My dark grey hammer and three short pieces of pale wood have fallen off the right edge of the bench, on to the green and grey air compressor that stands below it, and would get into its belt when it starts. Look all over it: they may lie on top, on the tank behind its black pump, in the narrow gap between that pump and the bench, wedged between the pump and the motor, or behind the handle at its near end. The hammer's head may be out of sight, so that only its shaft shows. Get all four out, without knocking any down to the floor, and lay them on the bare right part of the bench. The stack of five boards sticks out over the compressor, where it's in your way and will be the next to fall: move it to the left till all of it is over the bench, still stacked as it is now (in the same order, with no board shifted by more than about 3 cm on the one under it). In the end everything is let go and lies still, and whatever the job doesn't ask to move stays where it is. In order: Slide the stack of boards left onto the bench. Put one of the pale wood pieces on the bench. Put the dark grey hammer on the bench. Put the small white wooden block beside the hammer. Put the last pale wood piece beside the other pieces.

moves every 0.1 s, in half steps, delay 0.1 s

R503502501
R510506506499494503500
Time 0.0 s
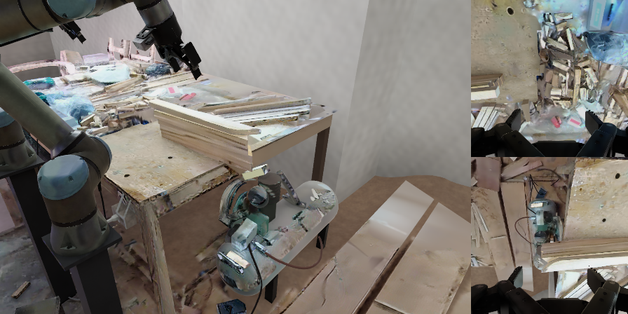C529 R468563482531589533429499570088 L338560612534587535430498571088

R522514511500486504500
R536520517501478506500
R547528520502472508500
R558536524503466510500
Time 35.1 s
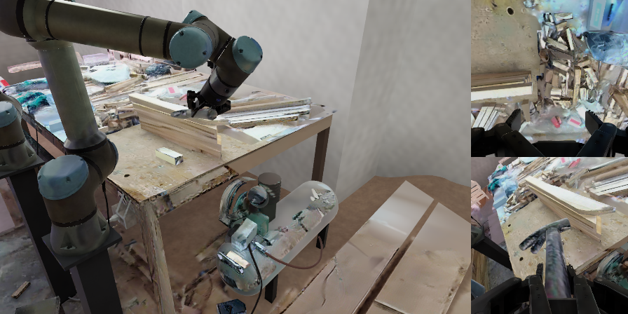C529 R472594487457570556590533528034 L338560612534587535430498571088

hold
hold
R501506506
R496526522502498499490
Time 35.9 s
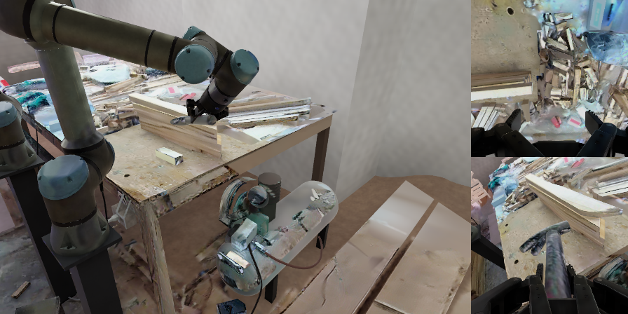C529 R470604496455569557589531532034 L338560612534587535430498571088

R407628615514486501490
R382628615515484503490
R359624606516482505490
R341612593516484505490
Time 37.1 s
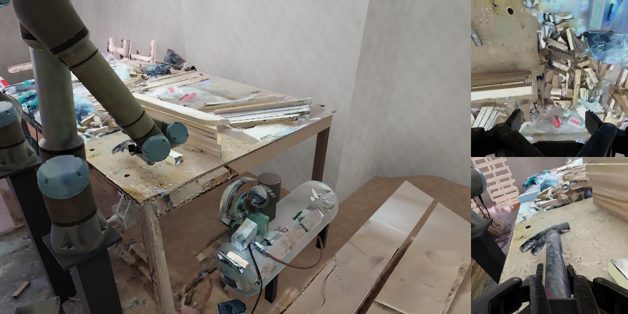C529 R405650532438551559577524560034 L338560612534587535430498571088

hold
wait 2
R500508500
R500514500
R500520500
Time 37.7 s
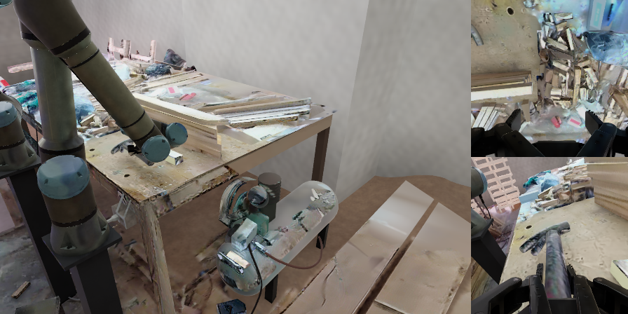C529 R404651532438551559576524560034 L338560612534587535430498571088

R499520498
R499520498
R499520498
R500520500
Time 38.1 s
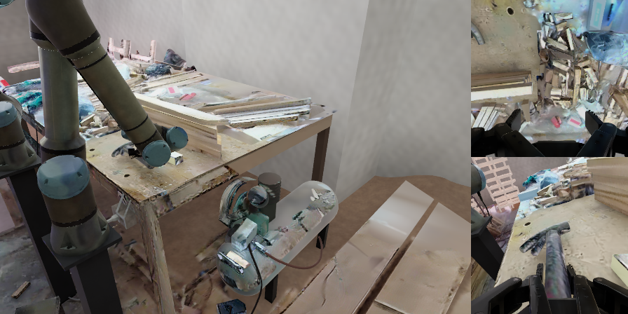C529 R404655532438551559576524560034 L338560612534587535430498571088

R500522500
R500520500
R497520499
R497512499498500501518
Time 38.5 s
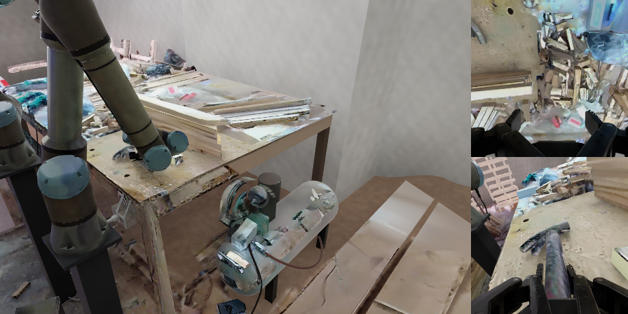C529 R405658532438551559576524560034 L338560612534587535430498571088

R497508499498500501518
R499502498498500501518
R499502498499500498513
hold
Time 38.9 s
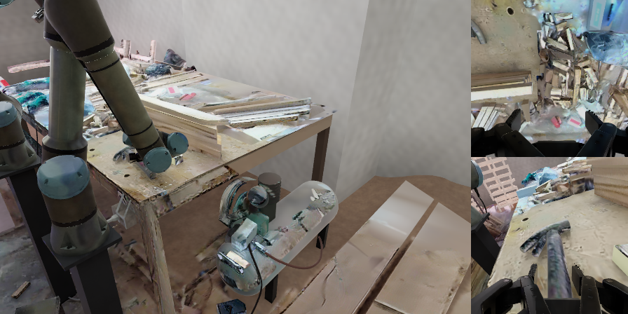C529 R404659532437551559576525560051 L338560612534587535430498571088

hold
hold
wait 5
R504470498
R505442497
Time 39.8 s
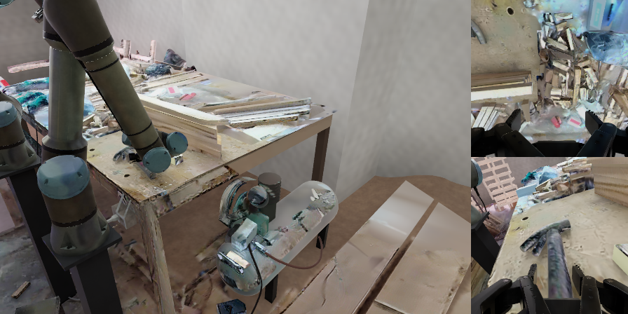C529 R404659532438552559577525559052 L338560612534587535430498571088

R537420476
R563422453
R592424442
R593426446
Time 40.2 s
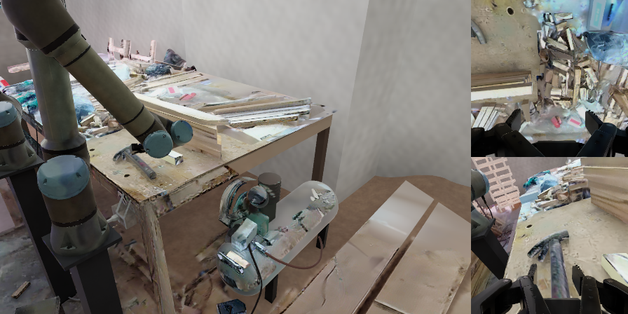C529 R413644525438552559576525559052 L338560612534587535430498571088

R601430478492506502500
R606430503483512502500
R610430528475516504500
R608432529477516503500
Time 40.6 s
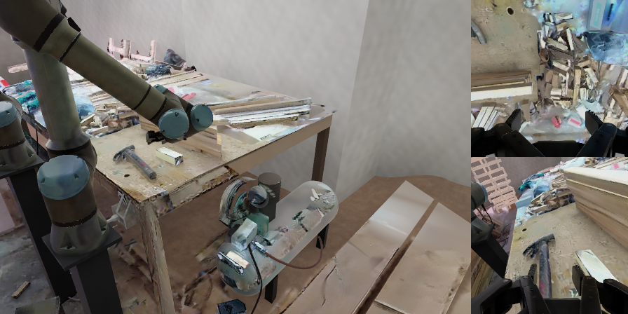C529 R430632523440555558579529554052 L338560612534587535430498571088

R607432531478516505500
R606434530478516505500
R607432531478516505500
R607432531477516503500
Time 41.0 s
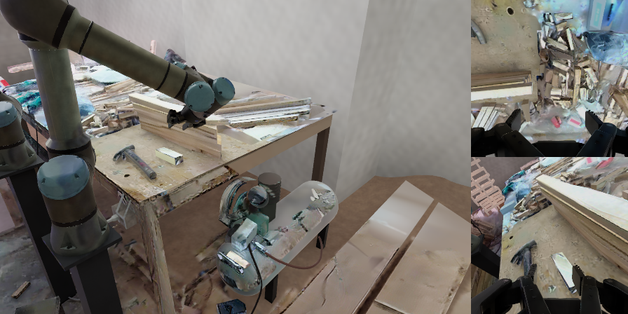C529 R452618529445563555583539539052 L338560612534587535430498571088

R607432531479516502500
R606432530477516503500
R606434530478516505495
R606434530478514505495
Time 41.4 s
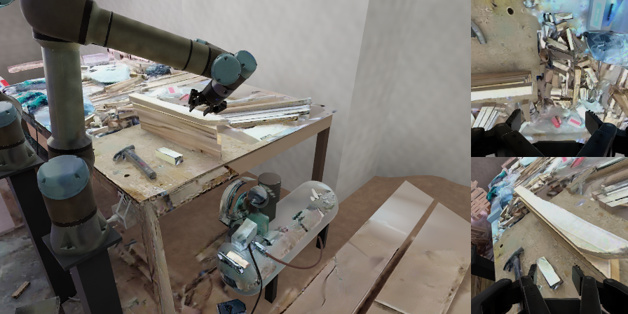C529 R469607534448568552586545526052 L338560612534587535430498571088

R609434530478514505495
R609432530477514503500
R607434531477516503500
R606434530479516502500
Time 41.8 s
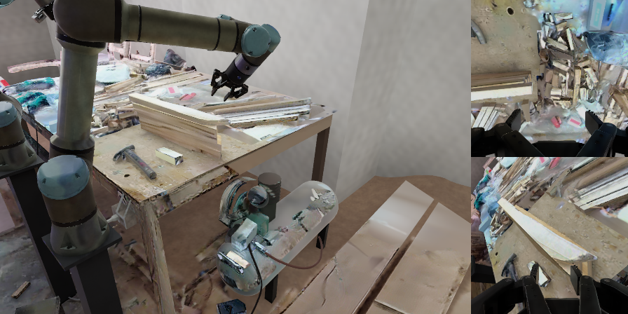C529 R489595540451574546586549511047 L338560612534587535430498571088

R606434530478516505500
R607434531478516505500
R568460521486510503500
R530486509494504501500
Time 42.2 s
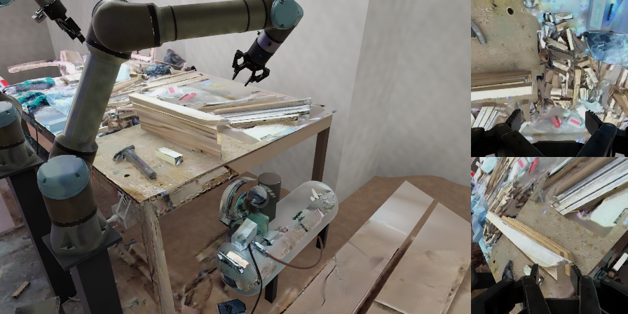C529 R508582545454579540585552496047 L338560612534587535430498571088

hold
hold
hold
hold
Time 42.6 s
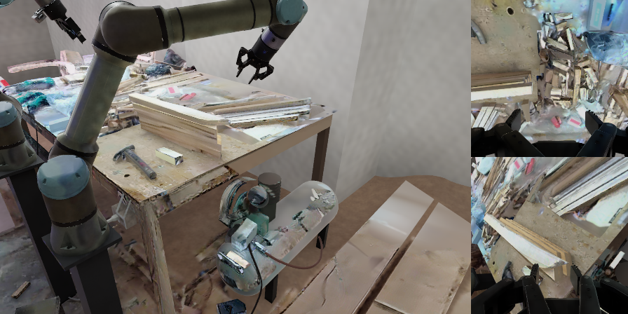C529 R509582545454580539585552495047 L338560612534587535430498571088

R509514504498502501500
R534550513492506502500
R567604528482510505500
R596662540474516507500
R608714549466520509500
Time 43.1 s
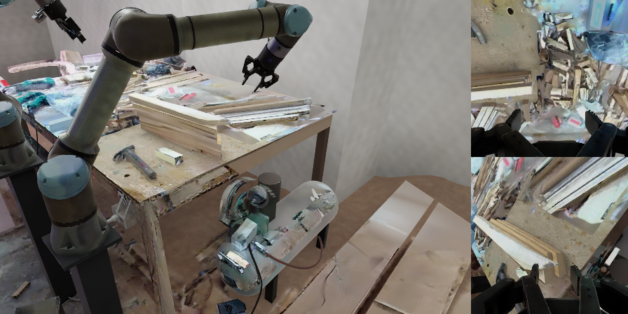C529 R517594549454581536584553487047 L338560612534587535430498571088

R610758553464524508500
R601790553459526508500
R560692532475518504500
R546698527475518504500
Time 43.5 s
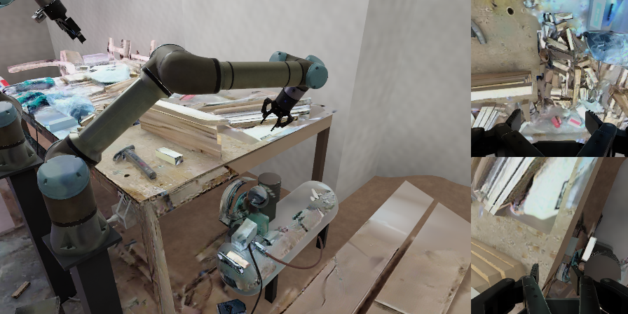C529 R536639558454586523577552463047 L338560612534587535430498571088

R535722524472520503500
R537790528462526502500
R516754517469522501500
R504698507477516499500
